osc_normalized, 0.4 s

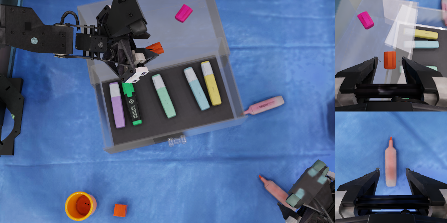R -174 -238 44, 30 34 -89, 75 -66 0, 47. L 136 65 129, 28 -64 -71, -92 -40 -1, 43. Camera -166 1 782, 23 3 -97, 1 -100 -3

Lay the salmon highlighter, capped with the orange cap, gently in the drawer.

[-0.018, 0.006, -0.021, 0.000, 0.001, -0.008, -0.40, 0.008, -0.005, -0.026, -0.014, -0.001, 0.011, -0.27]
